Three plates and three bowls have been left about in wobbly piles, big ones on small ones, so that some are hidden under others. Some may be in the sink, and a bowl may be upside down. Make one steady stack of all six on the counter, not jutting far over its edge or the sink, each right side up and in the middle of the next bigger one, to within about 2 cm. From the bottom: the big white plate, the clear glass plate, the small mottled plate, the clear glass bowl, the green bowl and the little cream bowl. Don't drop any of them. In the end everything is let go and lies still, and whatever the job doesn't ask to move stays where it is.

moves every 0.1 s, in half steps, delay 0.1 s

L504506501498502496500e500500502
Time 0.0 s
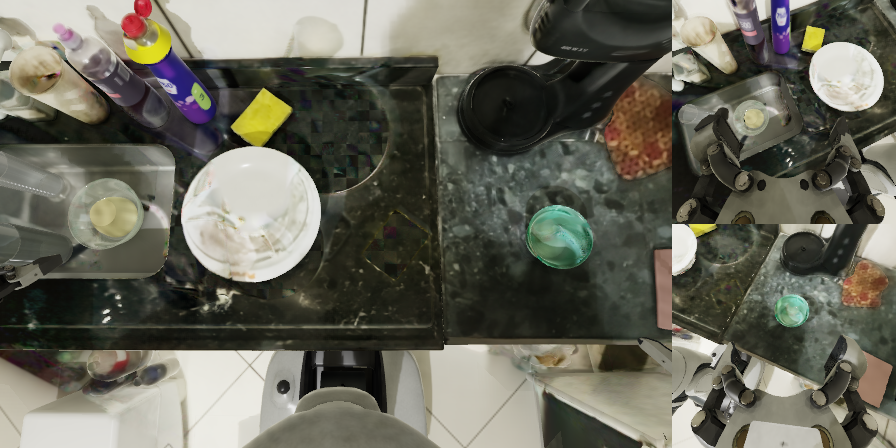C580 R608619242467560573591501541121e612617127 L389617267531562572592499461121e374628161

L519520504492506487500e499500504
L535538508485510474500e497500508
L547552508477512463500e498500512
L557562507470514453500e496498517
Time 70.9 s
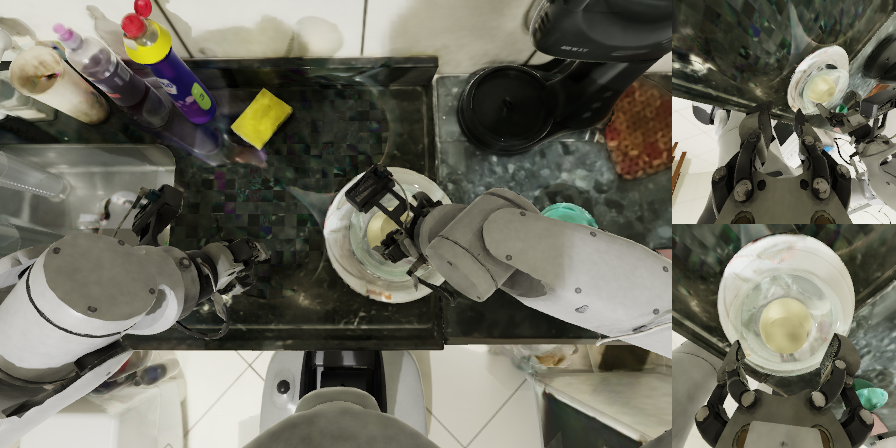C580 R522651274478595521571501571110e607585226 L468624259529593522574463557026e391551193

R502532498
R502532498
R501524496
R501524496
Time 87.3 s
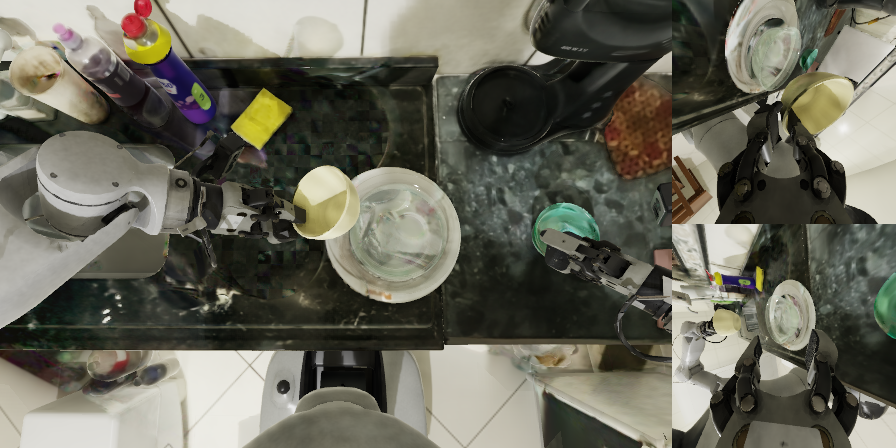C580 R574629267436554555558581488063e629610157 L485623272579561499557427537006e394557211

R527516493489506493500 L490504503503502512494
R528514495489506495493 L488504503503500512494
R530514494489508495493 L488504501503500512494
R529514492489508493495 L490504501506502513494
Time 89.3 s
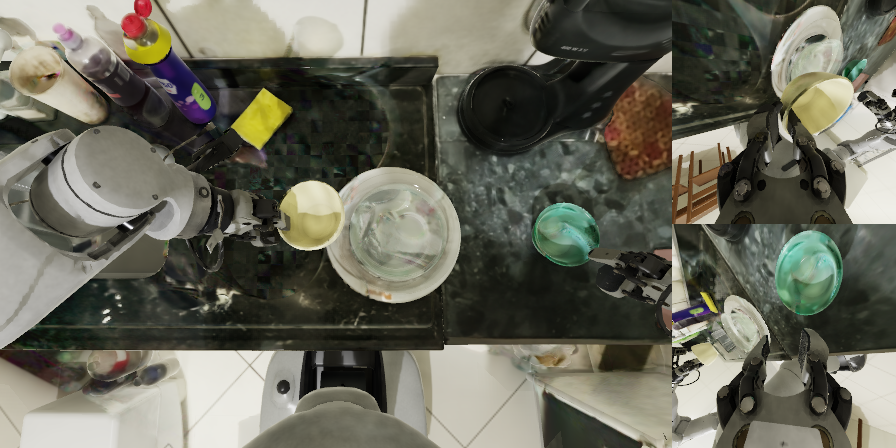C580 R600642259462583539565555447042e629604157 L478629271550586501584451522006e405547208

R525520493487506494493 L490504501503500512494
R526520495489506493495 L490504501504502514494
R524518495489506495500 L488504501504502514494
R524516495489506495500 L490502501503500512494
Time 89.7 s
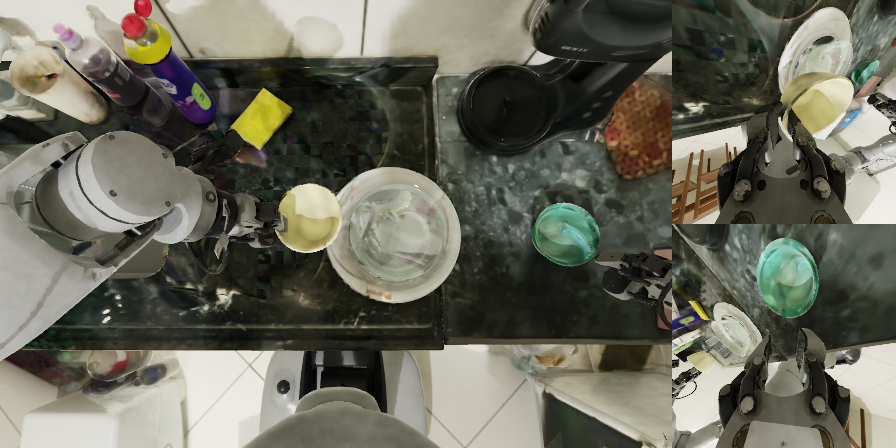C580 R605645257467588534565547440035e630602159 L476630271544590503588457520006e407546207

R522516497489506495500e501478508 L490502501503500510494
R512512499494504497500e499476504 L492500503503500508494
R512518499496502499495 L494500503
R510518501500500498495 L494500503503500506494
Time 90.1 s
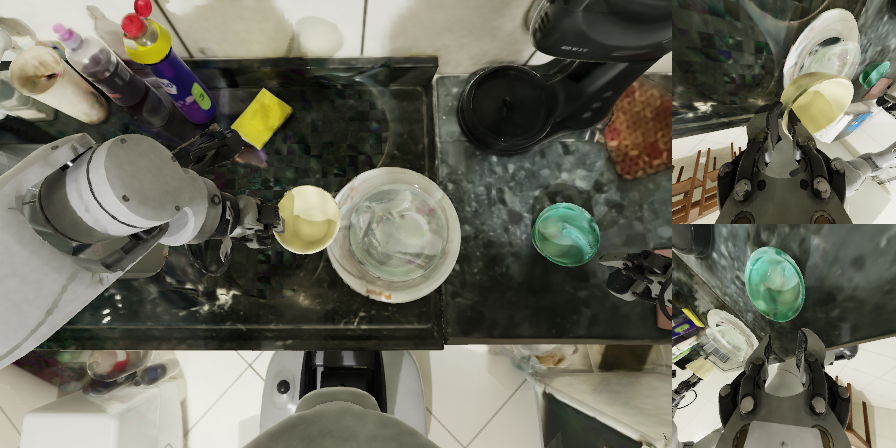C580 R608647257470590530564543436034e630600160 L475630271539592503590461518006e409544207

R510518503 L494500503503500506494
R508518501 L494500503
R506516503 L494500503502500504494
R506514503e499486504 L496500502
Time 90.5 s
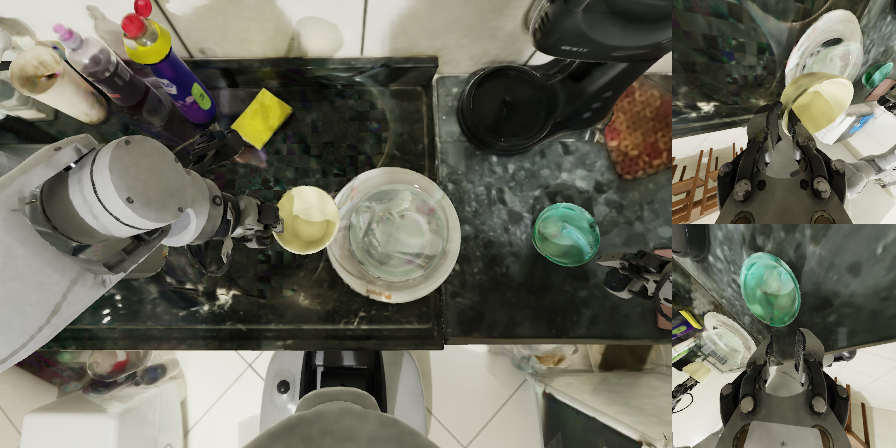C580 R609650257470590530564543436030e630599160 L475630271537593504591463518006e409544207

R506514503e499484504 L496502500500500504494
R510516499
R508512499 L498500500502500504494
R506510501 L498500500
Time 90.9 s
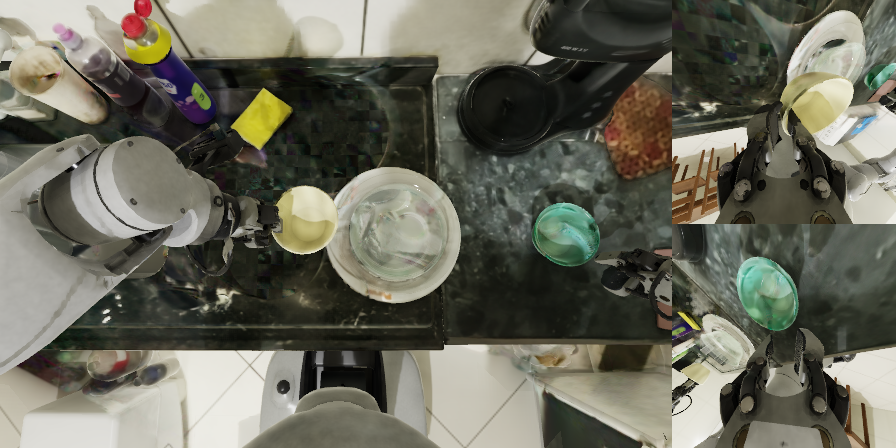C580 R610653258470590530564543436030e630598161 L474631271536593505592464517006e410544207

R508510501 L498502500
R506510501 L498502500500502502494
R504512501
R504512501 L498502502500500504494
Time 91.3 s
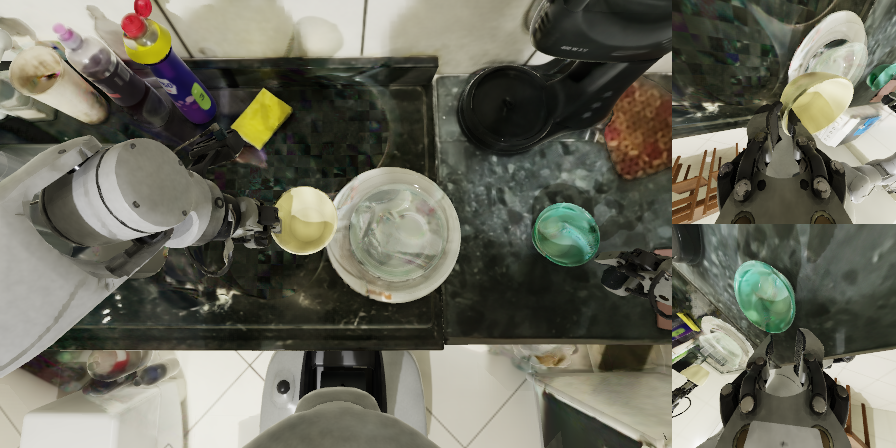C580 R611654258470591530564542436030e630598161 L474631271535594505592465517006e410543206

R504510501e499488506
R504510503e499486506
R508512501 L498500500
R508512499 L498500500502500502494
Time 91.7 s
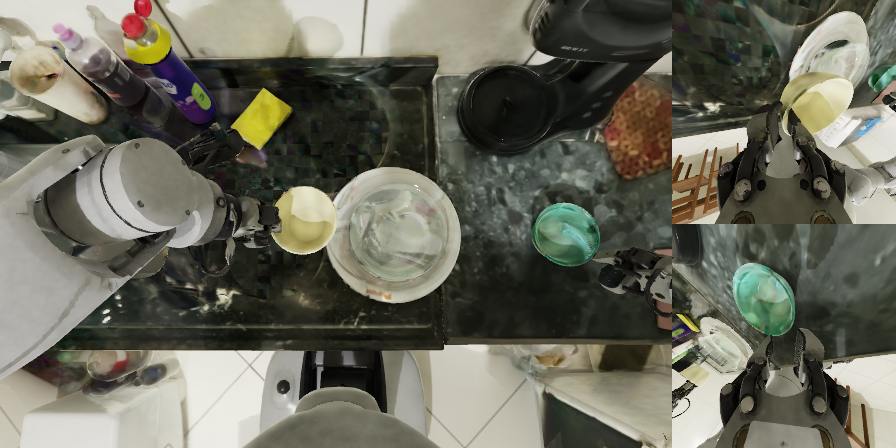C580 R611656259470590530564543436030e630596161 L474631271533594505593466517006e411543206

R506508501
R504506500
R504504500
R502504500
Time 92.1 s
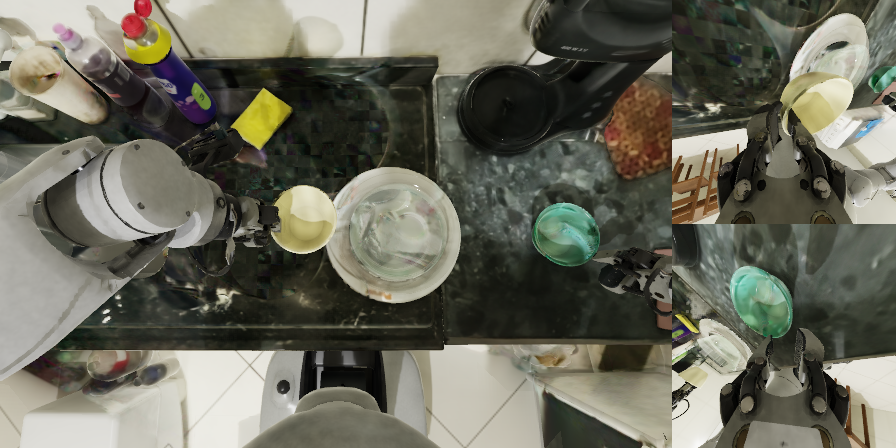C580 R612656259470591530564542436030e630596161 L474631271533594506593467516006e411543206

R502504500
R502504500
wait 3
R505510505
R509520511
R510524513
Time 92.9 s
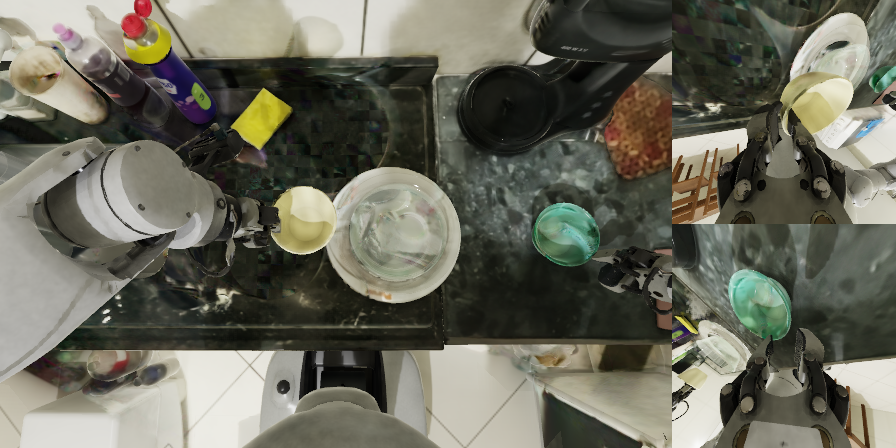C580 R612657259470591530564542436030e630596162 L474631271533594506593467516006e411543206

R507520511
R501522510
R497526510
R495522509
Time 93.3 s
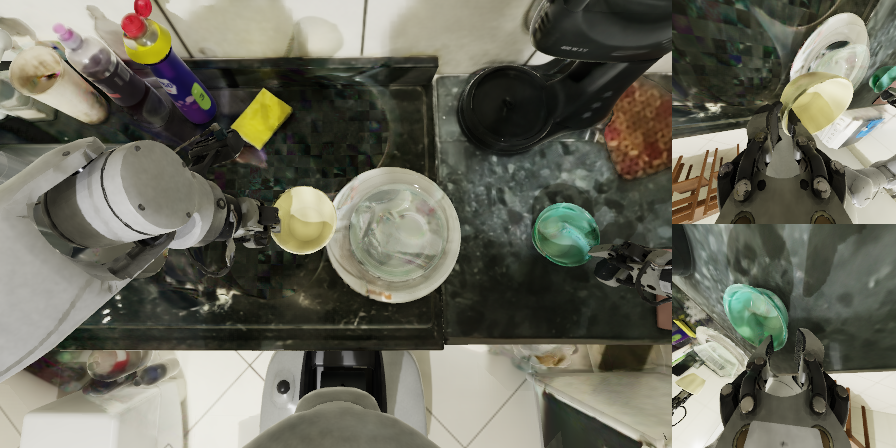C580 R614663262471591531564542436030e631598165 L474631271533594506593467516006e411543206

R495518507
R493518505
R494512503498500502470
R496506500498500502470
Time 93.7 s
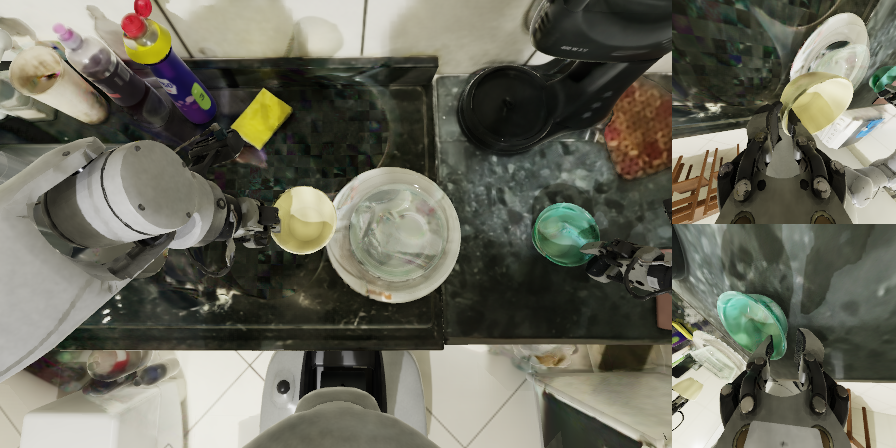C580 R613666264471591530564542436023e631599166 L474631271533594506593467516006e411543206

R498502500500500500484
R498500500500500500495
R500494498500500500495
R500488498500500500495
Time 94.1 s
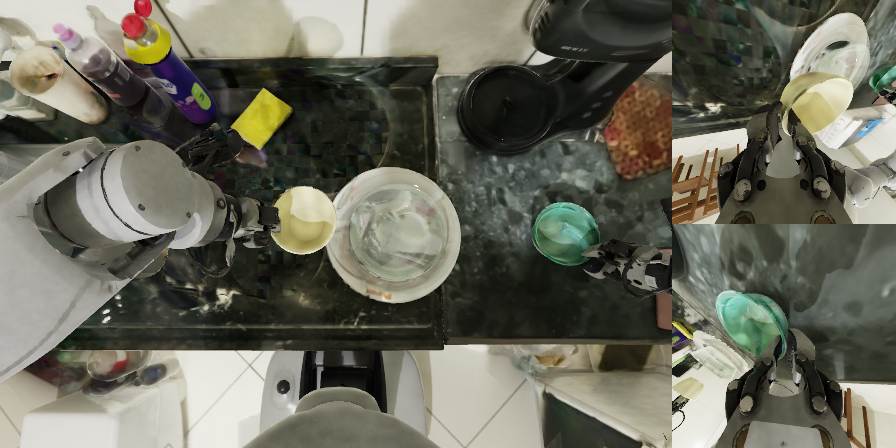C580 R613667264470590530564543436007e631600167 L474631271533594506593467516006e411543206

R500470500
R500454500
R500420502
R500394502
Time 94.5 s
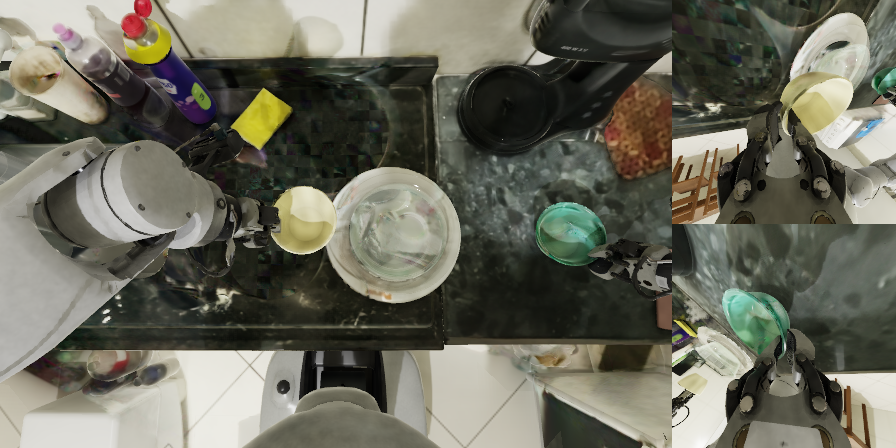C580 R612660263470591529564542435006e631599167 L474631271533594506593467516006e411543206

R503400508
R501418508e499480508
R499452504e497476506
R502482500
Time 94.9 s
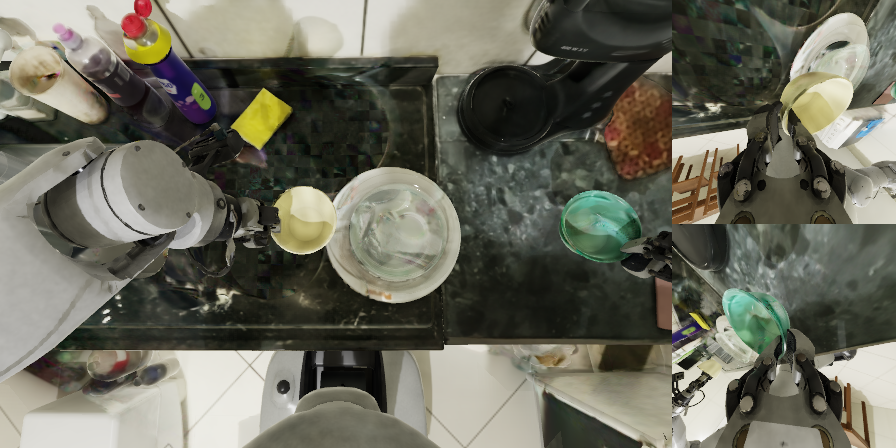C580 R612642264470590531564543436006e631598167 L474631271533594506593467516006e411543206

R502496498
hold
hold
hold
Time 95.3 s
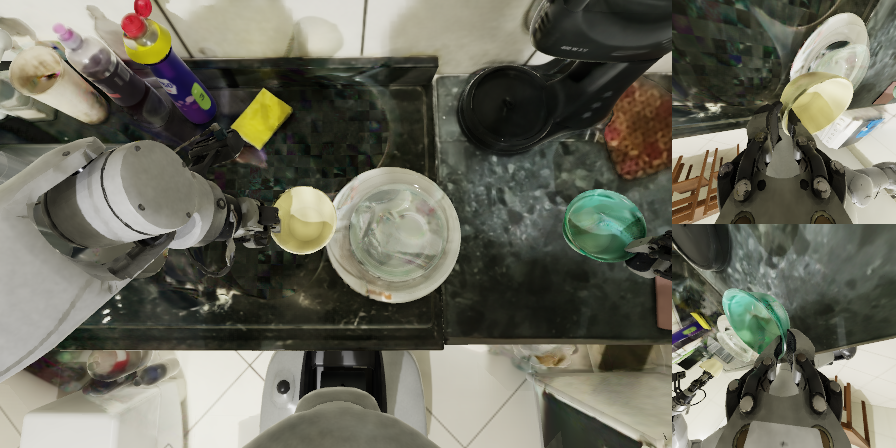C580 R612641264470590530564543436006e631597168 L474631271533594506593467516006e411543206

R496500500500498502495e500504504
R481504506501496506496e503514510
R460512515501492512495e504528520
R437514524502488518496e506538532
R413514531503482522496e505546544
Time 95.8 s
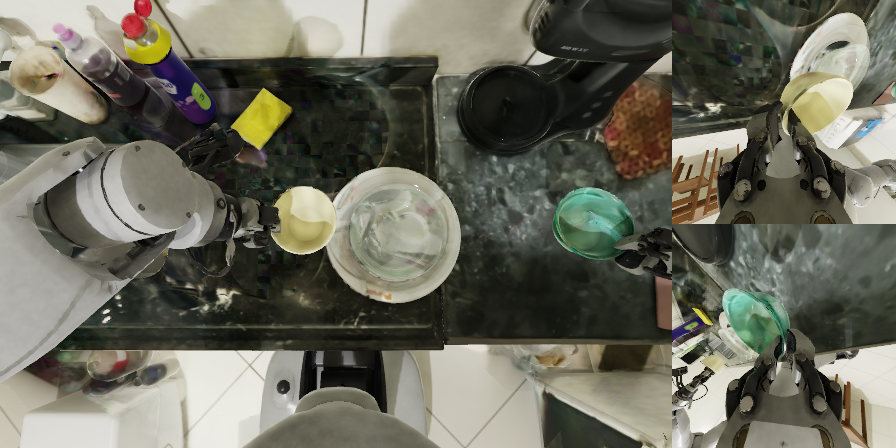C580 R607643266464589529564546438006e631600171 L474631271533594506593467516006e411543206

R394508536505476522496e503548556
R374500538504470520496e499542569
R359488536506466517496e492532582
R350478529508460513496e487518590
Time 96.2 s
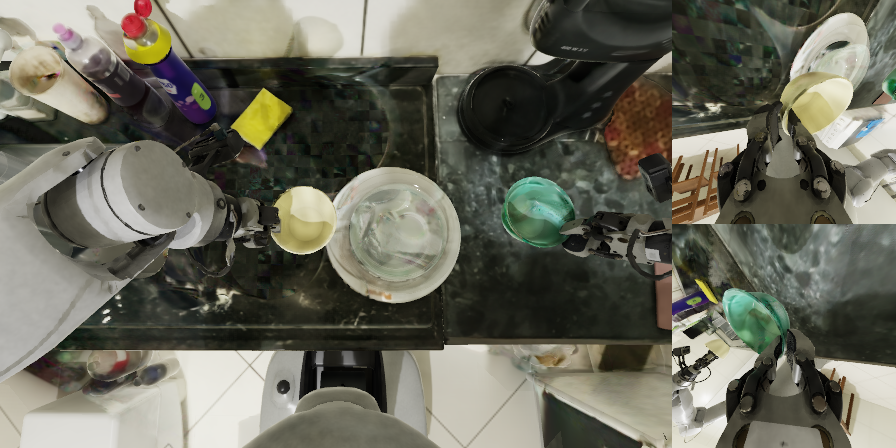C580 R586645272447582523566557450006e631608182 L474631271533594506593467516006e411543206

R351474521507458505496e480500595
R354468512506458499496e474482598
R365466503507460493496e467464593
R385468496508462485496e464450583
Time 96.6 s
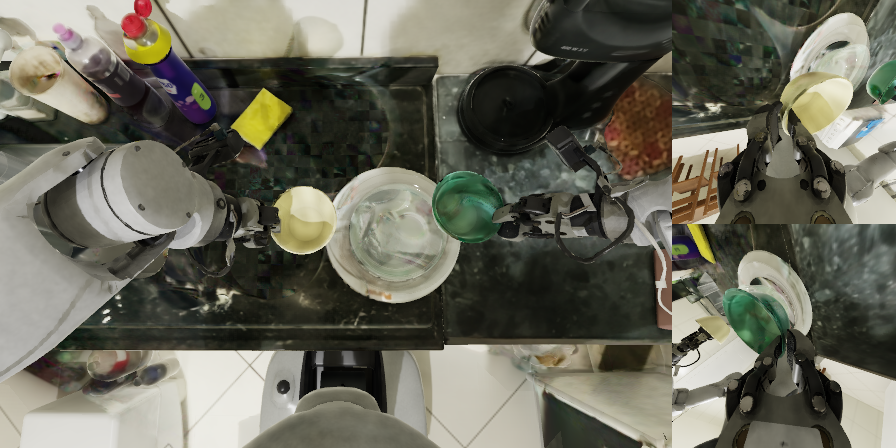C580 R560641276440579511573560469006e628609199 L474631271533594506593467516006e411543206

R404474490508466481496e463440571
R424478487507472479496e463436557
R446484489509478479496e465438543
R461488491508482481496e470444530
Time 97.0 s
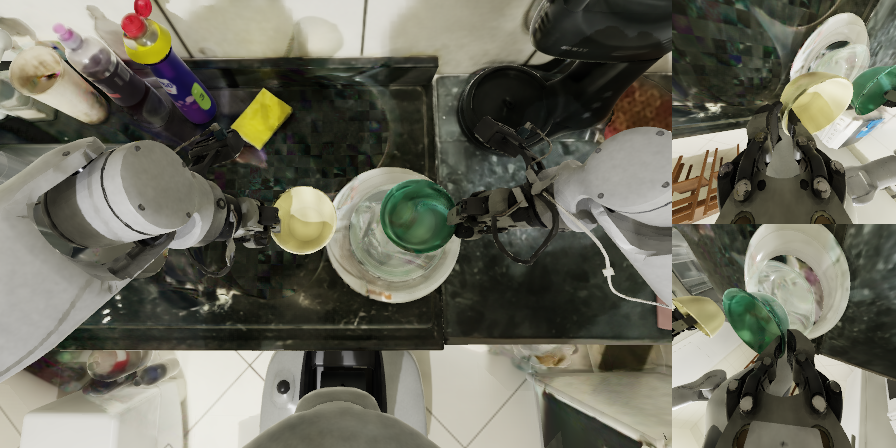C580 R541636274448585501585552490006e621598213 L474631271533594506593467516006e411543206

R475492493506488483496e474456521
R486494498503492490496e483472512
R494496499e493488505
hold
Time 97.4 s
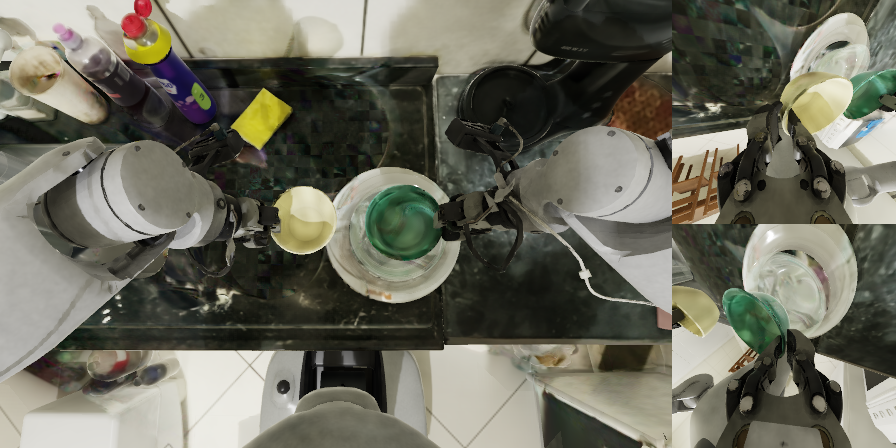C580 R535635273458591500591542500006e616590218 L474631271533594506593467516006e411543206

hold
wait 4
R502512500
R502524502
R502528502
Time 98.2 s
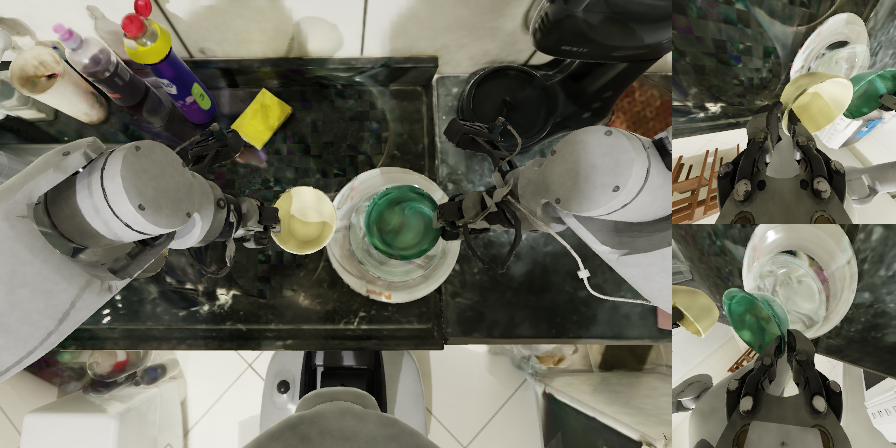C580 R535636273458591500591542500006e616589218 L474631271533594506593467516006e411543206

R502528500e501492494
R502530498e503488492
R502530498
R500530498
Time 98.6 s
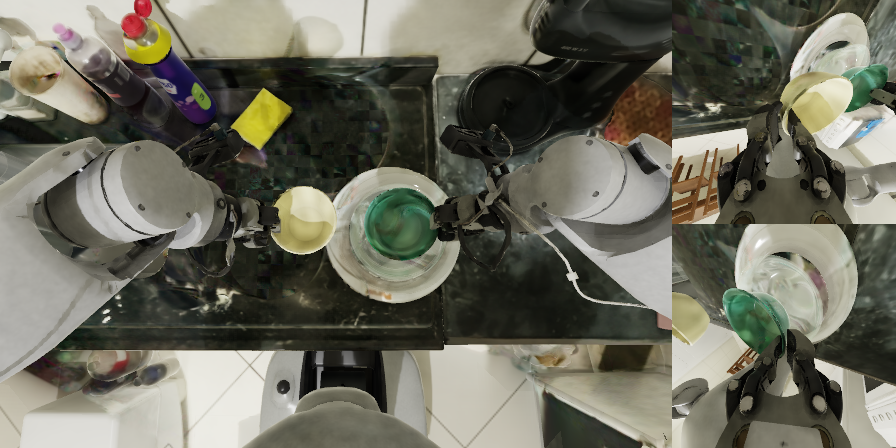C580 R535641273458591500591542500006e616589217 L474631271533594506593467516006e411543206

R500532498
R502532498
R501532496
R500532498e502496498
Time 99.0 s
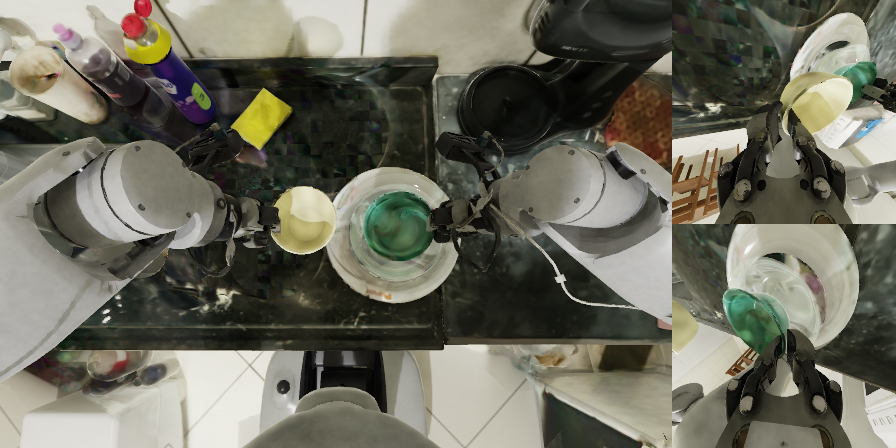C580 R535647273458591500591542500006e617591217 L474631271533594506593467516006e411543206

R500526498e500492498
R502522498
R500522498
R500522496
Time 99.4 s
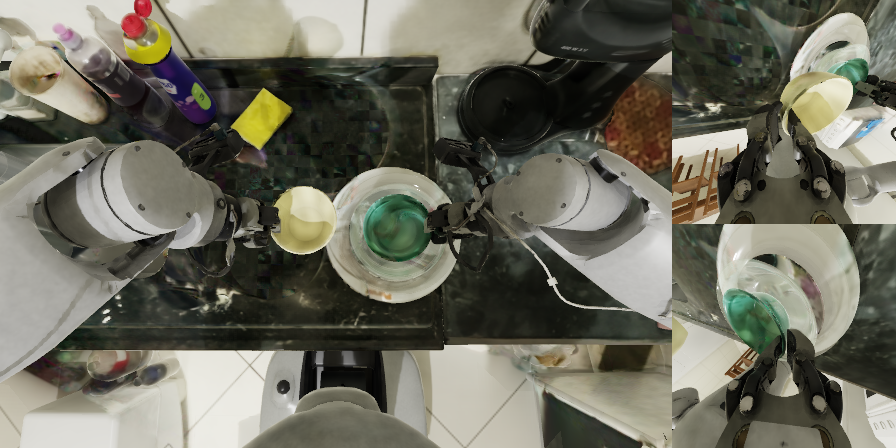C580 R535652274458591500591542500006e617591217 L474631271533594506593467516006e411543206

R500520498
R500514498500500500514
R500508498500500500509
R500504498500500500505
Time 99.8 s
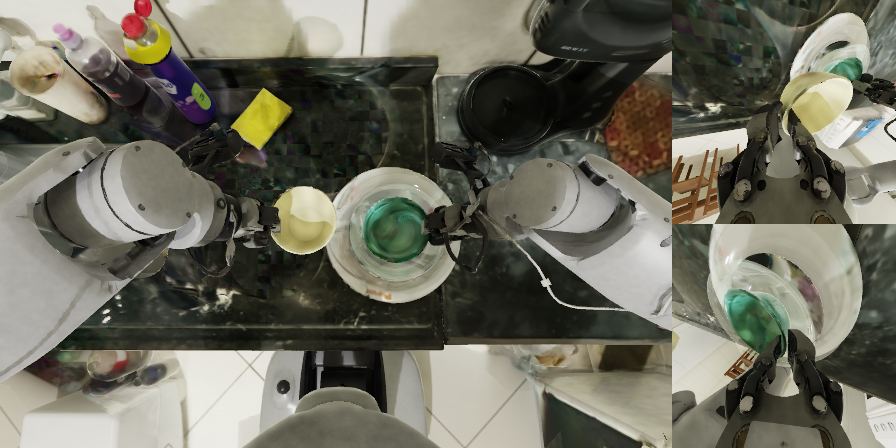C580 R535655273458591500591542500011e617592218 L474631271533594506593467516006e411543206

R500502500e500490498
R506490499e501486494
R510478501
R520466501500502500507
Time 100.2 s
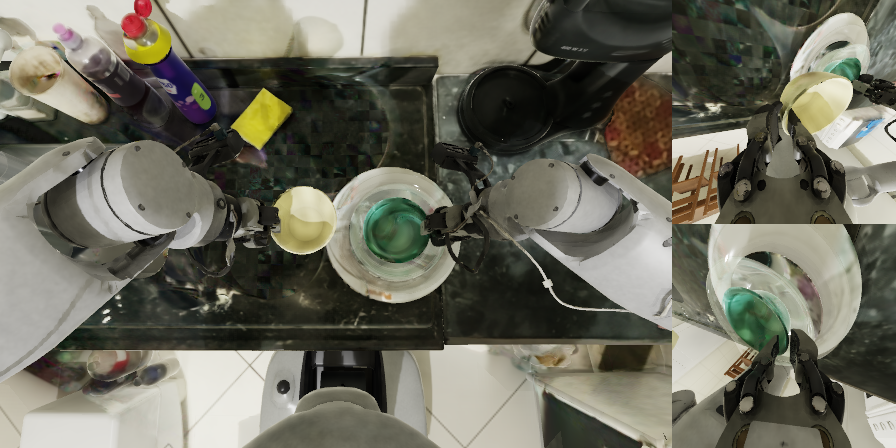C580 R536654273458591500591542500014e617590217 L474631271533594506593467516006e411543206

R531460504500506502507
R552450510502514504538
R568444510502518504534
R574440513501520506540
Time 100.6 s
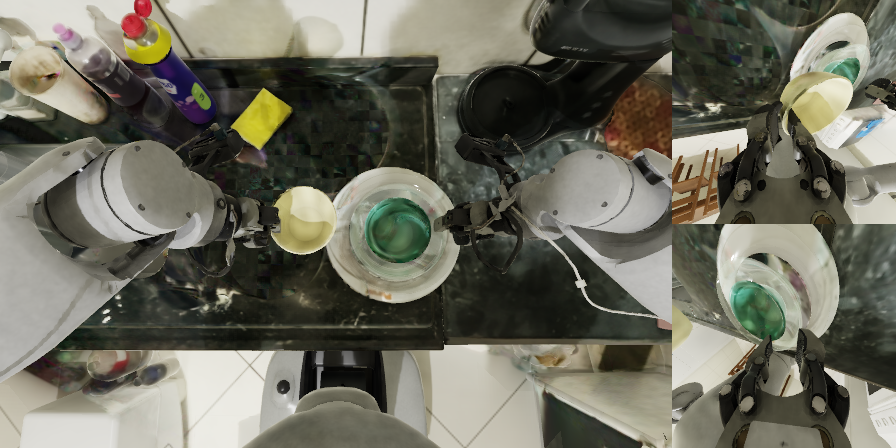C580 R543646273457590502590543496041e620589212 L474631271533594506593467516006e411543206

R574440513501522506537
R574442513503522506540e518488451
R572442511503520506540e514486454
R547462508500512504530
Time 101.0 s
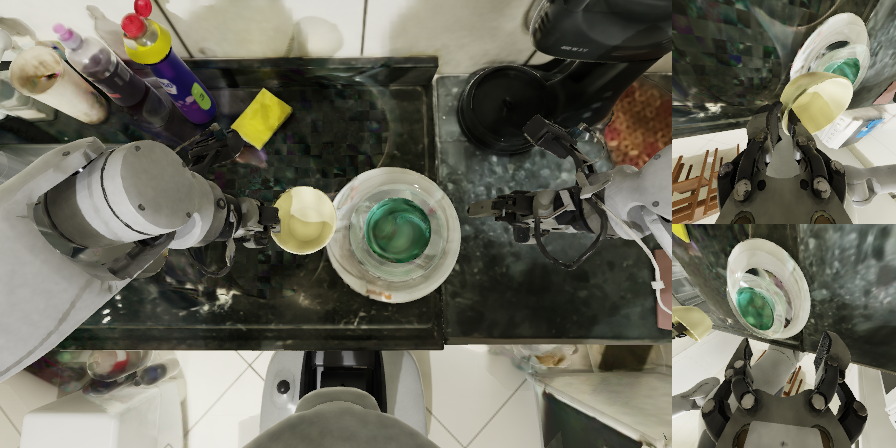C580 R558634275455589508587546483099e624588203 L474631271533594506593467516006e411543206

R521482505500506502514
R504496500
hold
hold
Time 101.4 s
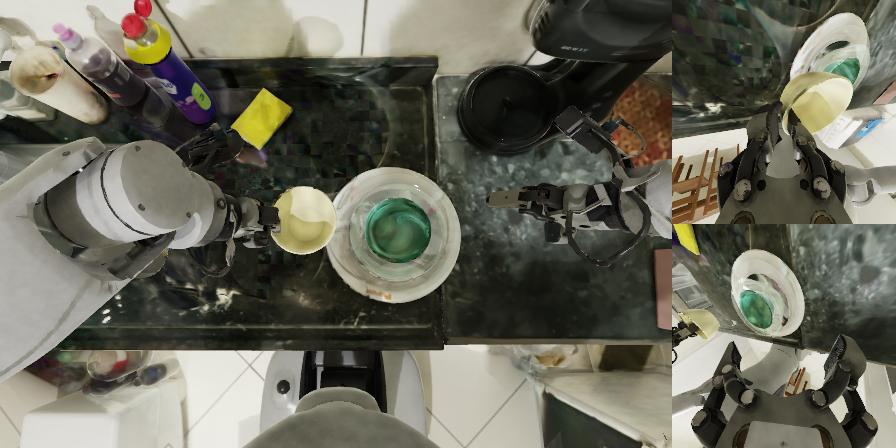C580 R562631276454588510586547480120e625587200 L474631271533594506593467516006e411543206

hold
L522504499
L544508500
L562510498
L569510501498502500494
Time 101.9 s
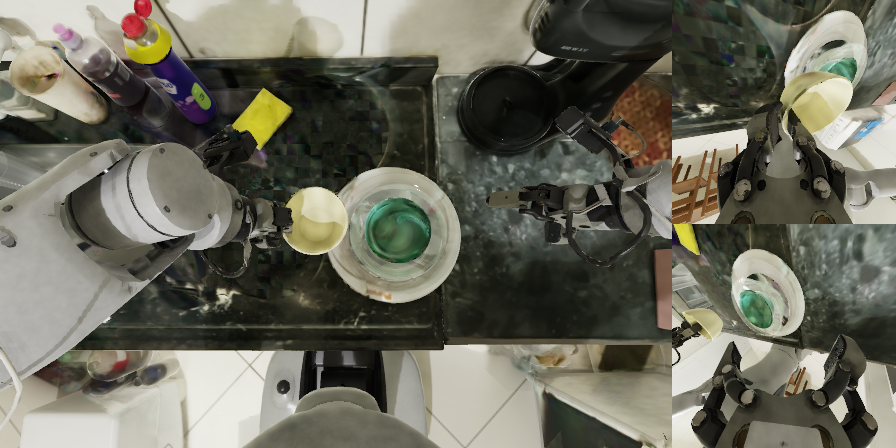C580 R562631276454588510586547480120e625587200 L479632271533594506593467517006e414543208

L571510501
L571510501
L573510501
L575510501
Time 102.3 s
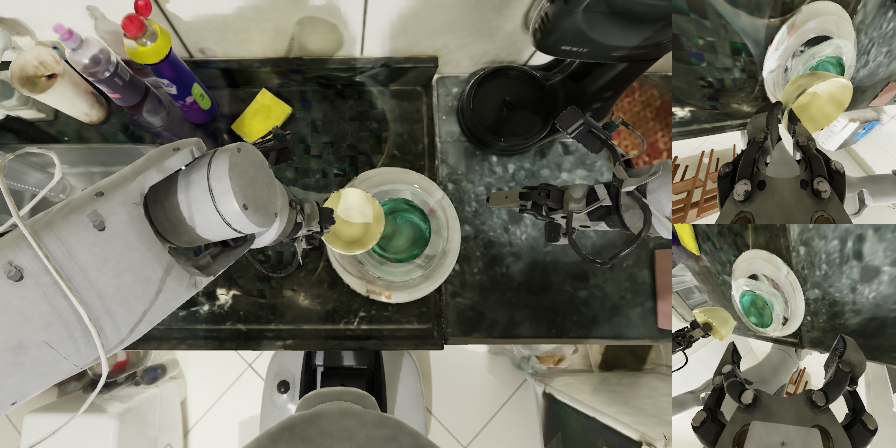C580 R562631276454588510586547480120e625587200 L492634271532595505593467516006e422543213

L544506500
L542510501
L559516505
L564518498
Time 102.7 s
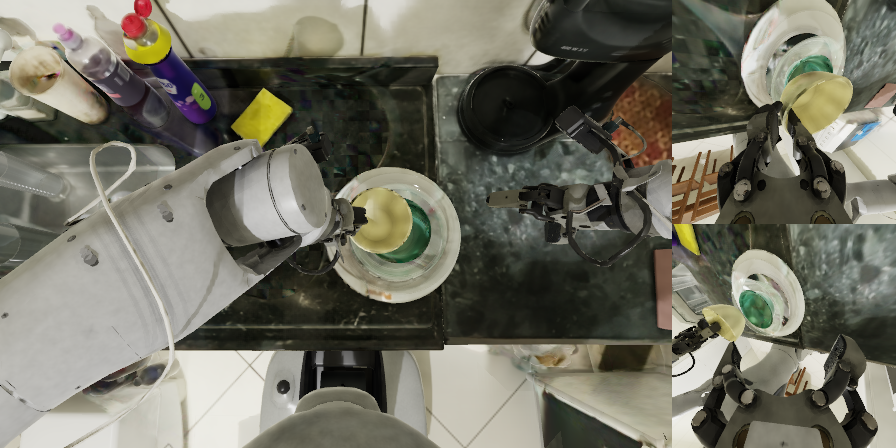C580 R562631276454588510586547480120e625587200 L503636272532595506593467516006e430544217

L540538499
L524560501
L510562497
L501552496
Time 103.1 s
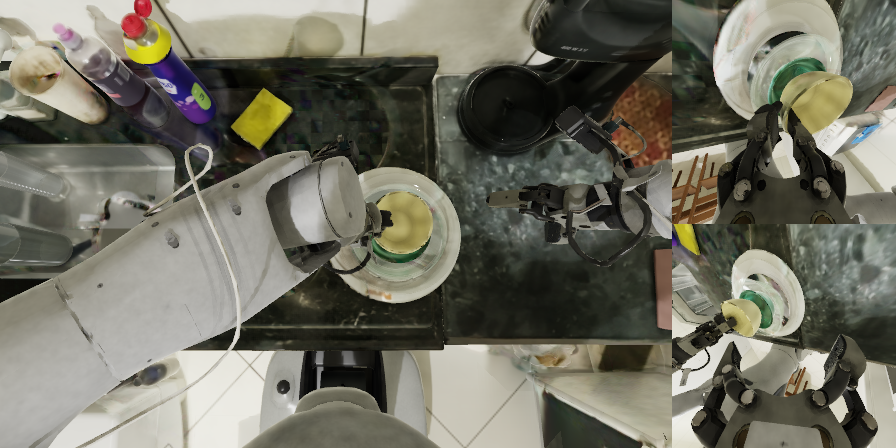C580 R562631276454588510586547480120e625587200 L512645272533594506593467516006e437547223

L498536498
L500528498
L500518498
L500514498
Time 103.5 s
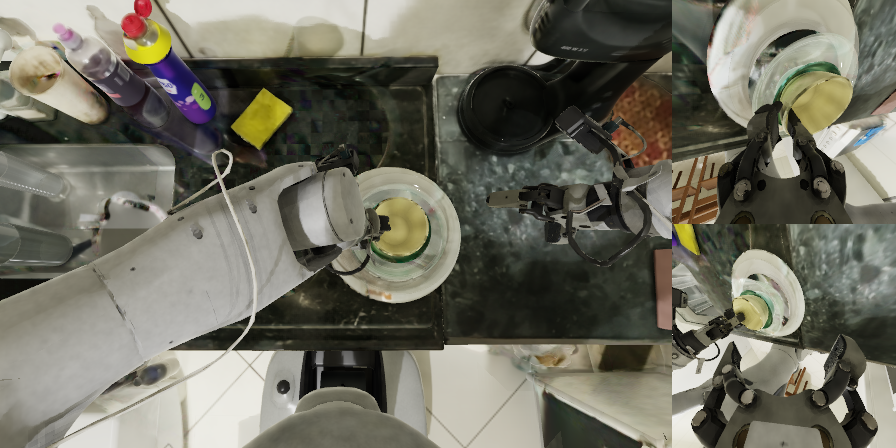C580 R562631276454588510586547480120e625587200 L512651272532594505593467516006e439550226

L500510498498500500514
L500508498498500500508
hold
hold
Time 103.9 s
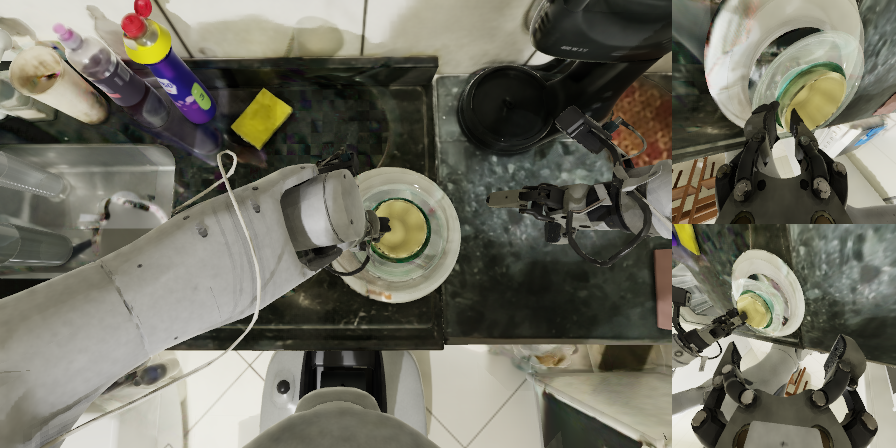C580 R562631276454588510586547480120e625587200 L512653271532595505593467516013e439551227

L496490500
L492478501
L478464501500498498509
L468458498501500496509
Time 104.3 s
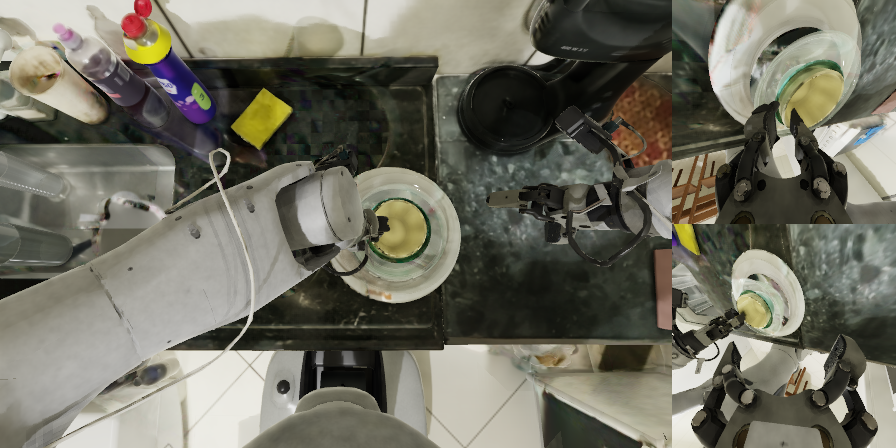C580 R562631276454588510586547480120e625587200 L511650271533594504593467516014e437549225

L441448497501500494536
L421438494503500490532
L411432497504498487540
L410432493503498490535
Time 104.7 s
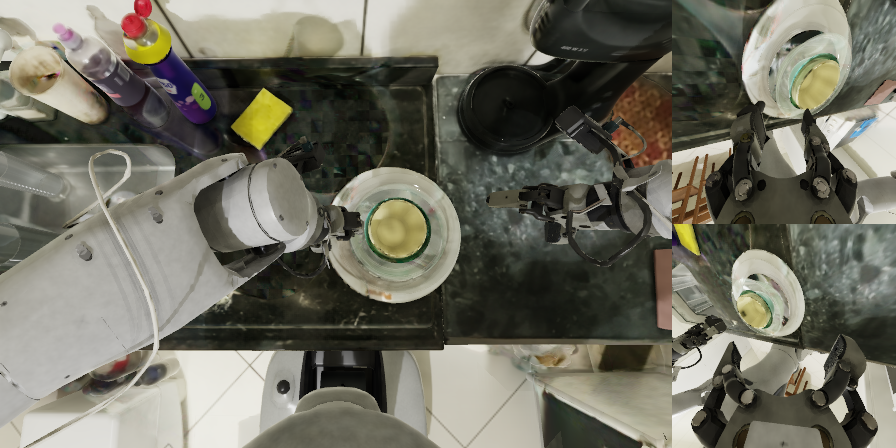C580 R562631276454588510586547480120e625587200 L499639270538592506591462515051e424545217

L410432493503498490540
L413432495502498488539
L437450496503498492536
L462470499503498494521
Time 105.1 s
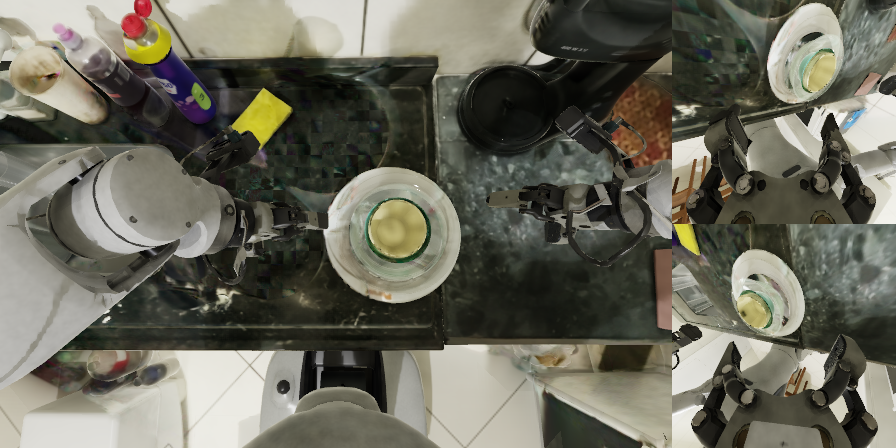C580 R562631276454588510586547480120e625587200 L481625269545589507588455515105e407544205

L483488496500500498509
L494498499
hold
hold
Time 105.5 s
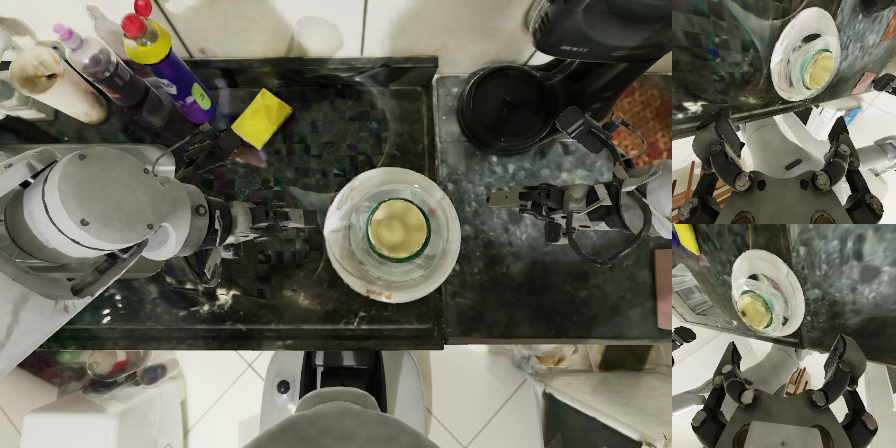C580 R562631276454588510586547480120e625587200 L478623269546588508587453515118e404545202

hold
hold
hold
hold
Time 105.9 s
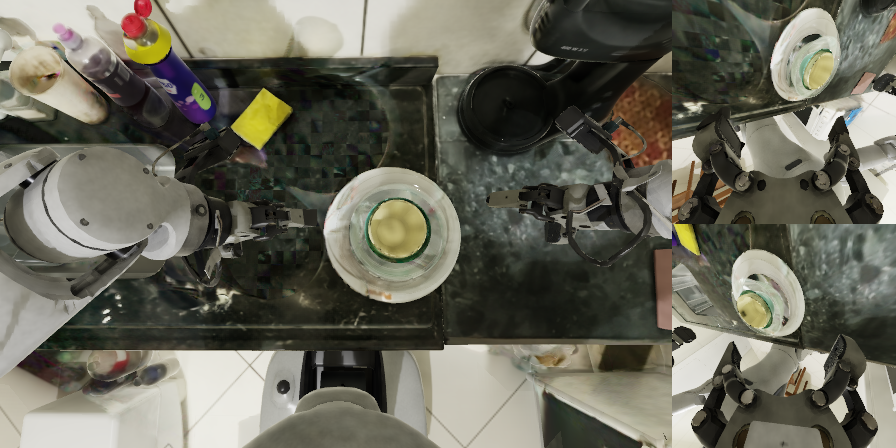C580 R562631276454588510586547480120e625587200 L478623269546588508587453515118e404545202

hold
hold
hold
hold
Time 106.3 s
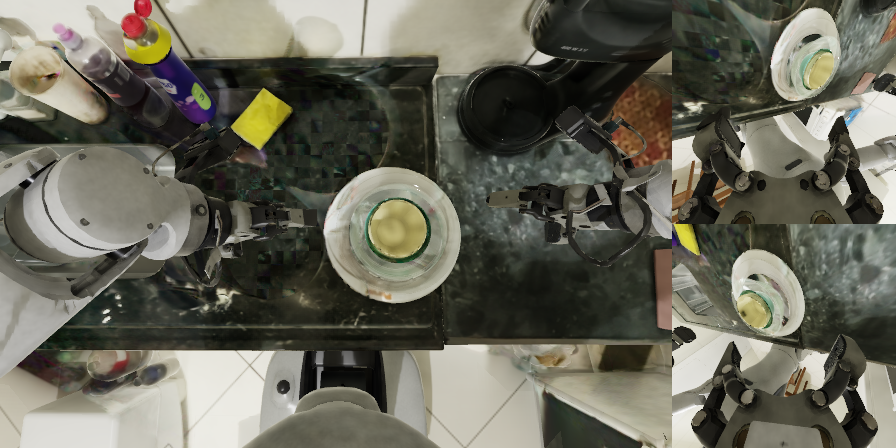C580 R562631276454588510586547480120e625587200 L478623269546588508587453515118e404545202

hold
hold
hold
hold
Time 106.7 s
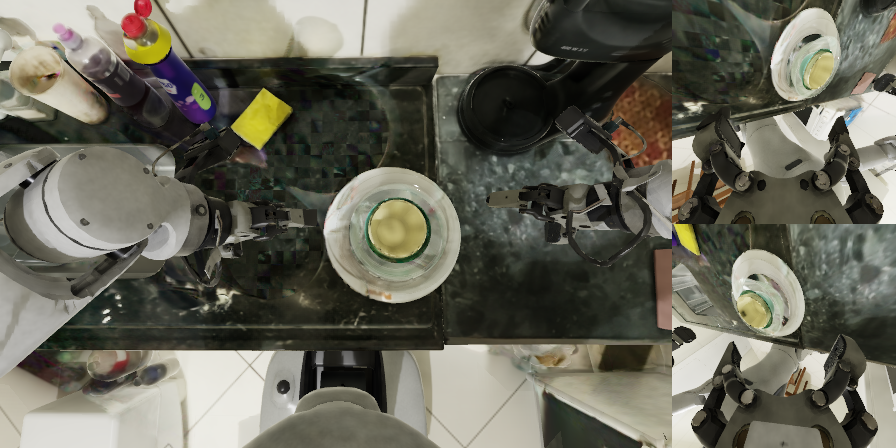C580 R562631276454588510586547480120e625587200 L478623269546588508587453515118e404545202

done
